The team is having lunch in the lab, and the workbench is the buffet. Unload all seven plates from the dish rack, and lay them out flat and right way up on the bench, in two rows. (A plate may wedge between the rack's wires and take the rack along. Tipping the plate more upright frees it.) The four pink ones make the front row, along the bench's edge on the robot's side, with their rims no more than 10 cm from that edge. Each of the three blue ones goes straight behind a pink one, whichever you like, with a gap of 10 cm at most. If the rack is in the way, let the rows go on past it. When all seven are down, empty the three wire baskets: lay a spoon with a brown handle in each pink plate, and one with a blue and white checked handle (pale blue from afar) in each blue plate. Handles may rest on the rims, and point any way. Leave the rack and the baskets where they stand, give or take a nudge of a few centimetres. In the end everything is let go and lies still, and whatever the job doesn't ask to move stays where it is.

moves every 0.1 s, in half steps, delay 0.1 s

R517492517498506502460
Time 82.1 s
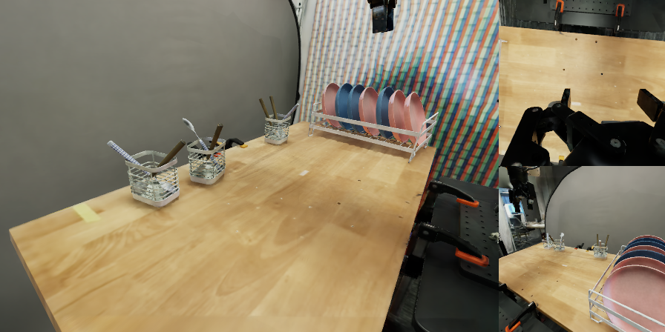C525 R562493378523597497446510417084e650403323

R534484537499512504460
R565484564496530511460
R589488583495544517465
R609498594494556523474
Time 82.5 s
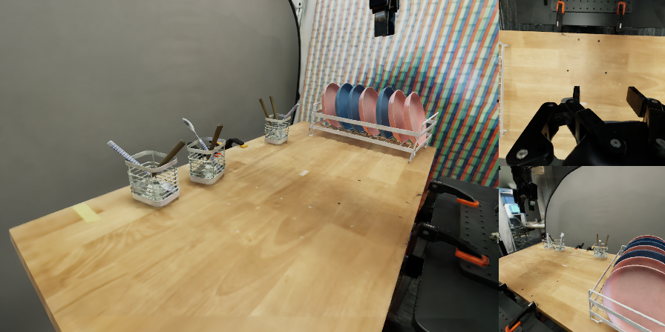C525 R568491386520598493437508423053e651403323

R613508593492564528484
R612516589493568532493
R609520585493572532500
R605524586493574532500
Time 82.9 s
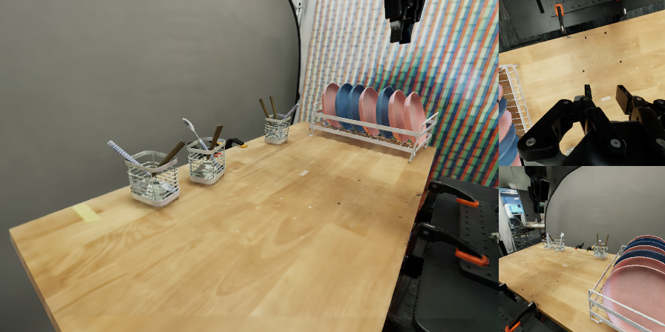C525 R586493403504599485415496448036e657404321

R603526586493574532500
R600526589493574530500
R600526591493572530500
R597528596491572530500
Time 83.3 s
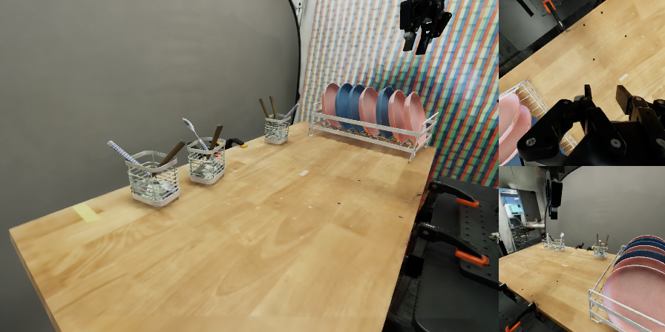C525 R604497418484597484403481482036e659404321

R597530600490572528500
R598534603490574528500
R599534609490574526500
R598532614490574526500
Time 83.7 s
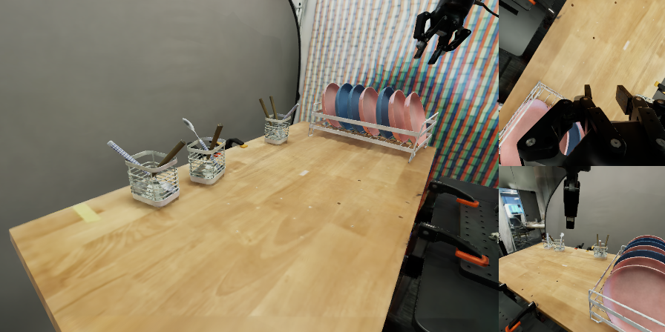C525 R621503432464593490408466518036e659404325

R601530619488572526500
R601530623488572524500
R606532629488572524500
R607536630489570522500
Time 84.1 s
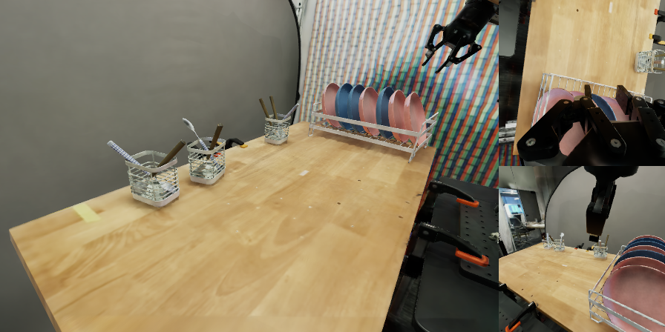C525 R636507447449586502427456552036e656403336

R609540630489570522500
R604542627489564522500
R601544623491560520500
R585548610492546515500
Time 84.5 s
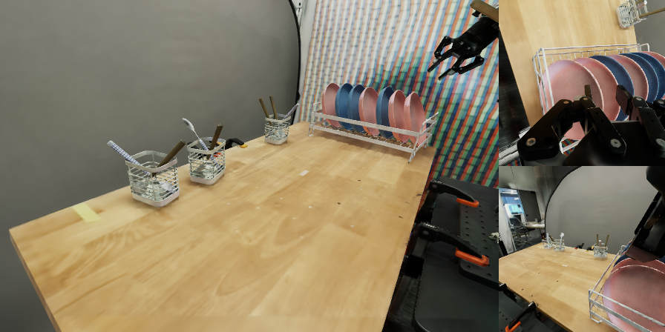C525 R652513463442579519457451575036e651406351

R571550600494534511500
R544534572495518507500
R524520549497508505500
R509504531
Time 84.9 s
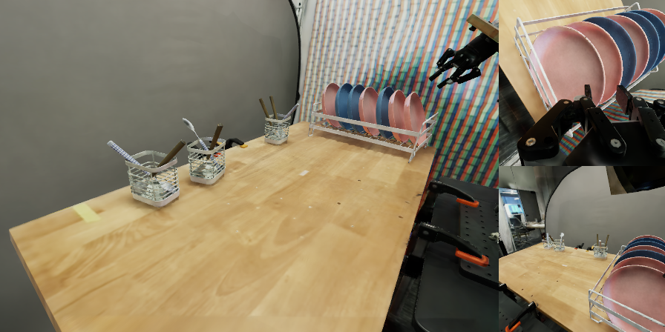C525 R661520473443578524470452583036e648410364

R501494520
R500488514
R500488512
R502492510
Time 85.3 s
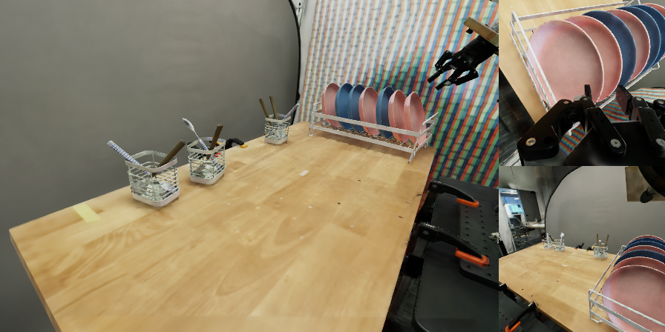C525 R661519475442578525470452583036e647411367

R501498506
hold
hold
hold
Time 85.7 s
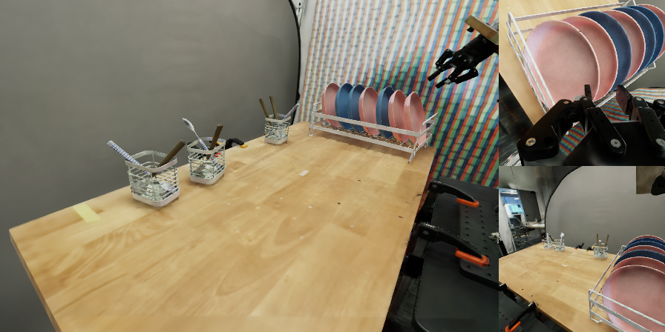C525 R661519475441577525471452583036e647411367

hold
hold
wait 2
R485516509
R473536519502502502500
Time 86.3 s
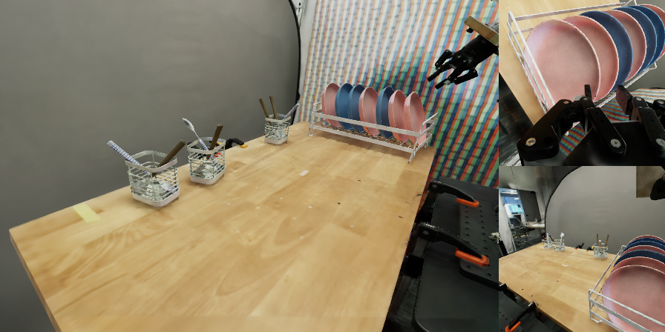C525 R660519476441577525471451582036e646412368

R461554525
R462568527502504500500
R467566524
R475558520
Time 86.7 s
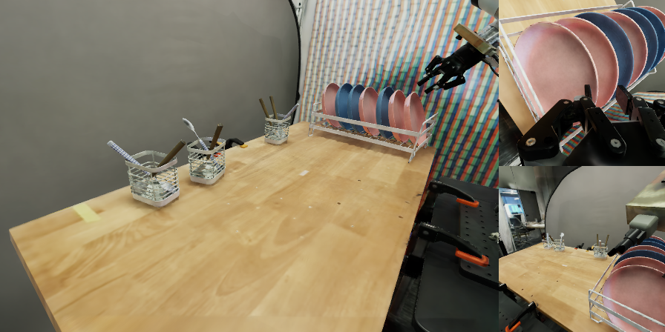C525 R653526479439575526473450582036e645414372

R488538514
R498522511
R503508508
R505502507
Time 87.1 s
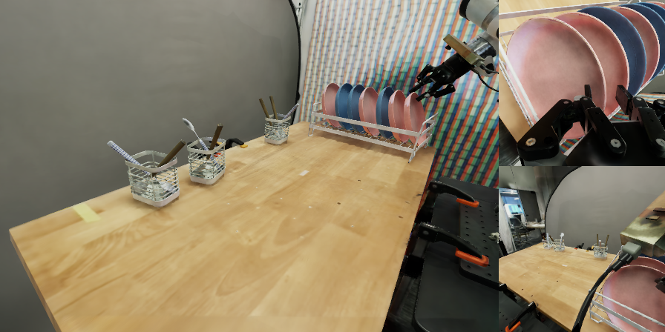C525 R651531480439575525473450582036e643416375

R505502507501502496464
R505506505501502496464
R505506505501502496468
R503506504501502496477
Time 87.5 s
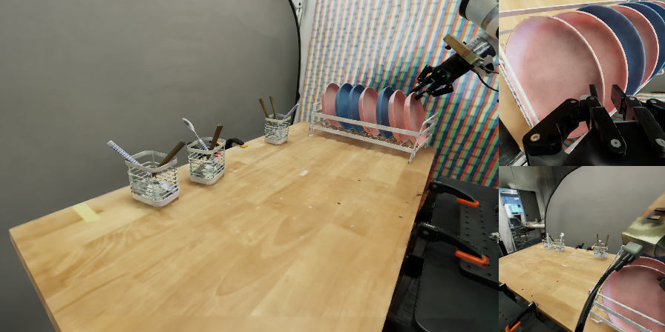C525 R651531481439575526473450582014e643416375

R502506502501502496487
R500502502501502496495
R509494494507502503495
R518486485511502508495
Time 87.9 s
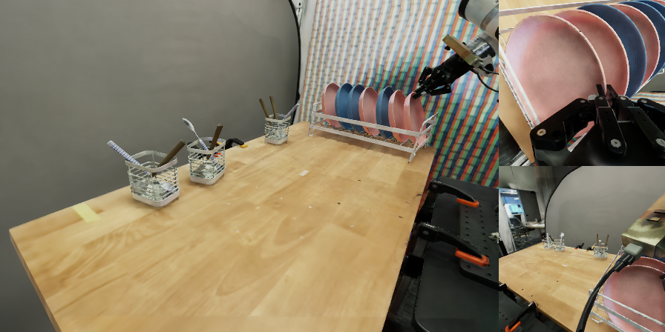C525 R651531481440575526473450582006e643416375

R523468480516502514495
R526450473519502517495
R516422475517500517495
R505400479513500516495
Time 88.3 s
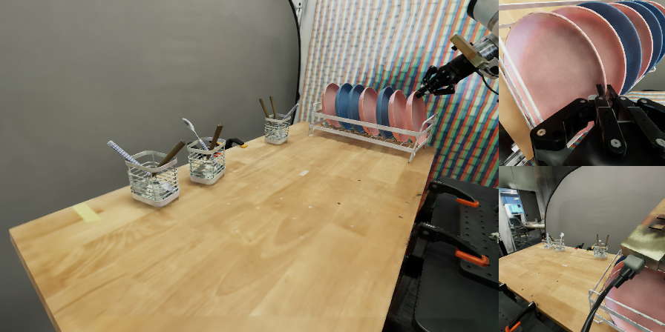C525 R655528480437570532476442578006e645415373

R490384486508500513495
R480378487504498510495
R480410479499498506495
R484442476495498505495
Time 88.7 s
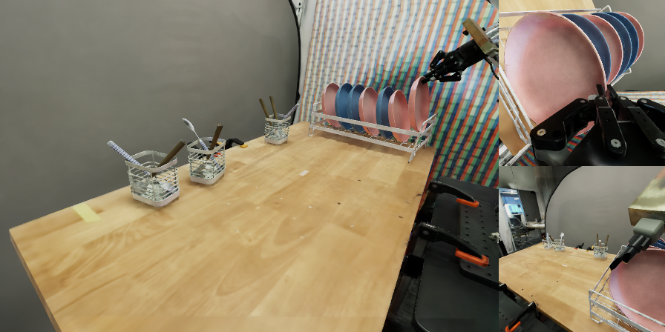C525 R655514482434566537479437574005e648412368

R488472474492498503495
R489490471492498503495
R489496471490498502495
R490496473492498501495
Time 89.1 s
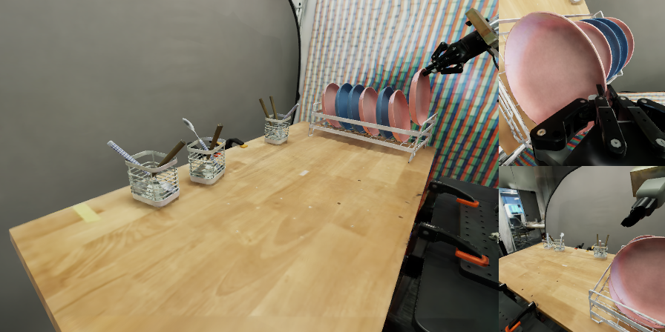C525 R654511482434565537479437574005e648410365

R492492477494498503495
R495488483
R498490490
R501494496
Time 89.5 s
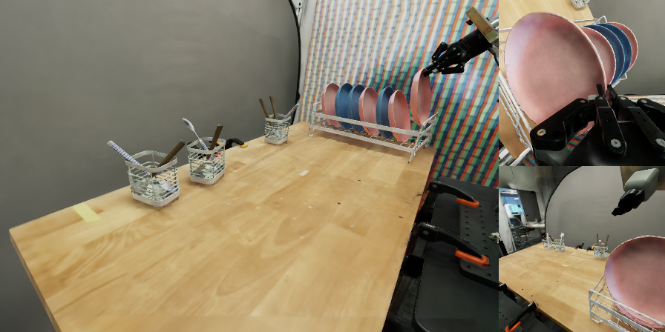C525 R653510479433566535479438576005e648410363

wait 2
R498504502
R500504502
R501504504
R503502504
R503502504
R503502504
R503502504
R503502504
R492474501
R480446499
R450414478
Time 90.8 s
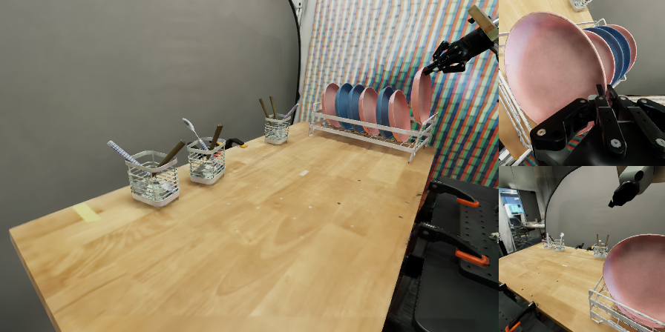C525 R652509478432566534479439576005e649408360

R423390460
R388398423497502496495
R364416387495502493495
R349452357490502487495
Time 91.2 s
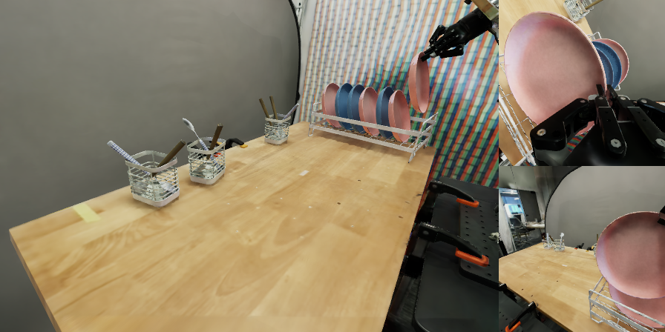C525 R640496473434569531476442578005e652405346

R344478339485502482495
R349502332482502477495
R355518333479502473495
R364532338479502471495
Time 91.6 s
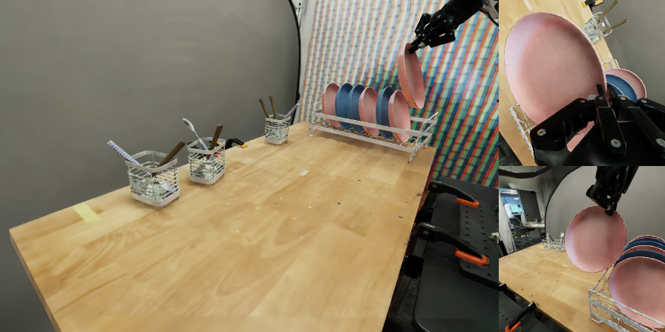C525 R615495451442579521469455584005e655403325

R373542343479502469495
R380550347478502467495
R384554351476502467495
R385558355476502467495
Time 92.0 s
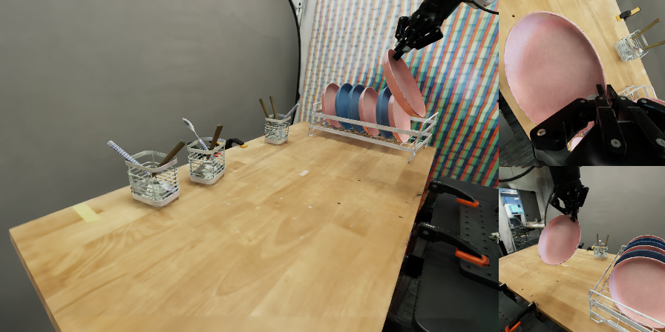C525 R593502427456589509462472588005e654405313

R385560355476502467495
R383564353474502468495
R383566355472500468495
R381568357470500468495
